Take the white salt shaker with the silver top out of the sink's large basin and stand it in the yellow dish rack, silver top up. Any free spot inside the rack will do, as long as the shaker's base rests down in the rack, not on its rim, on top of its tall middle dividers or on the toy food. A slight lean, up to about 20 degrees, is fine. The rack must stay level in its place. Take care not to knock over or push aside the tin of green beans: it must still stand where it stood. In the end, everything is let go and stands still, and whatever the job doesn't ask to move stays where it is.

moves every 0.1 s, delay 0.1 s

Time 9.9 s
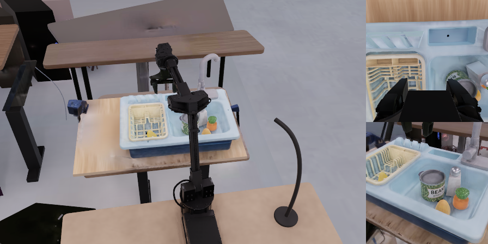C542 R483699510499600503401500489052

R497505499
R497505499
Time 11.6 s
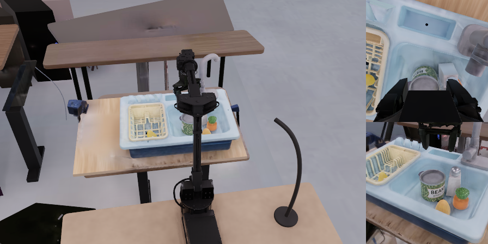C542 R506705507500600501410501456052

R526510499
R514507500
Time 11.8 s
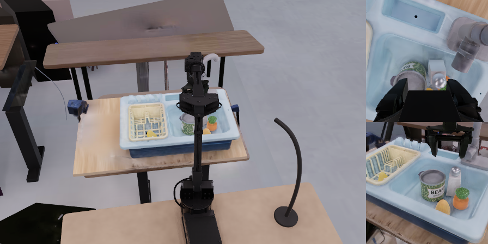C542 R511706507500600501411501455052

R506504500
R500503500
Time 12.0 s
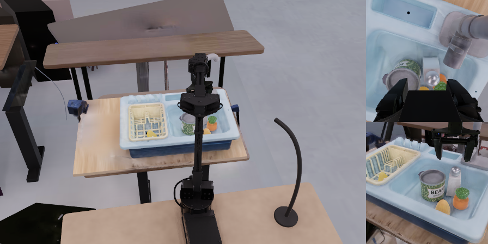C542 R513707507500600501410501456052

R499503500
R500503500
R500503500
R500503500
R500503500
R500503500
R500502500
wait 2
R505509501
R510516501
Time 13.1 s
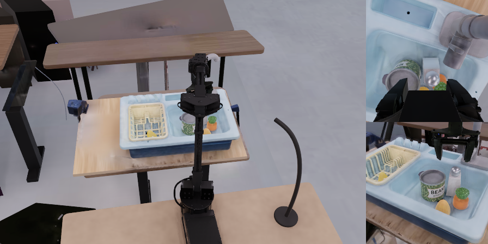C542 R513708507500600502411501455052

R508517500
R504517500
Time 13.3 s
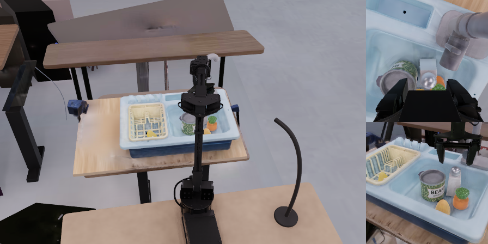C542 R515710507500600503410502456052

R501515500
R500513499
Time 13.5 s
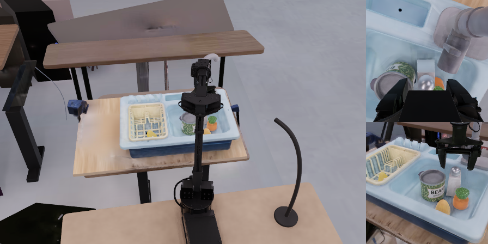C542 R515713507500600503410501456052

R500511499
R500509499
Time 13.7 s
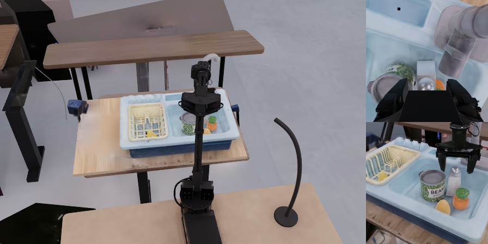C542 R515715507500600503410501456052

R500506500
R500503500
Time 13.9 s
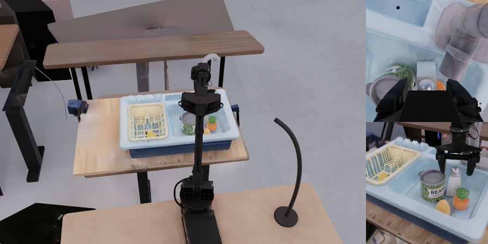C542 R515716507500600502410501456052

R500502500
R500502500
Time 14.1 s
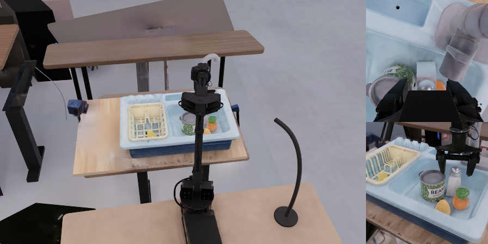C542 R515716507500600502410501456052

R500502500
R500502500
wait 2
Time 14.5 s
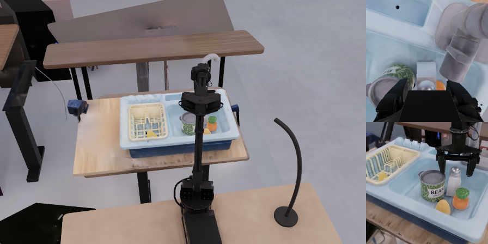C542 R515716507500600502410501456052

hold
hold
R500500500500499500460
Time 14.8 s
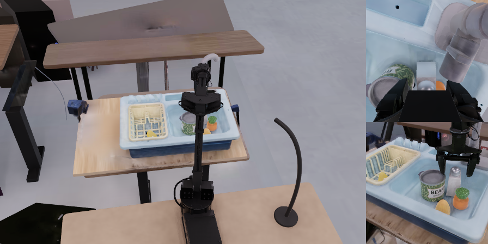C542 R515716507500600502410501456052

R500500500500499500460
R500500500500500500461
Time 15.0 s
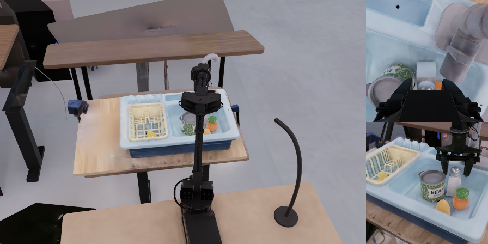C542 R515716507500600502411501455025

R499500500500500500476
R500500500500500500476
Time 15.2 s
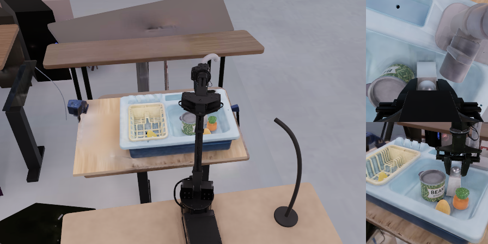C542 R515716507500600502411501455025

R500500500500500500476
R500480500
R500461500
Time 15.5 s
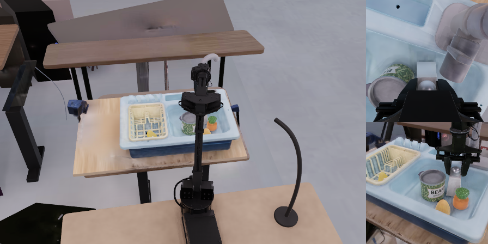C542 R515716507500600499411500455025

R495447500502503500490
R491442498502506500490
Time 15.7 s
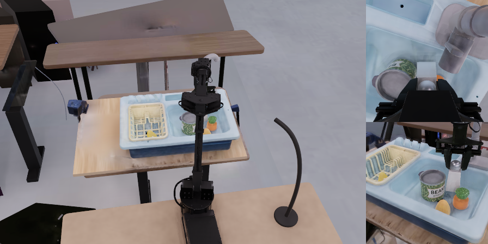C542 R515707507500600498411499455024

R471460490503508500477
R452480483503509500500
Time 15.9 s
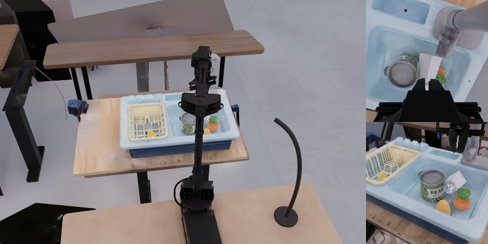C542 R513697506500600501407500464000

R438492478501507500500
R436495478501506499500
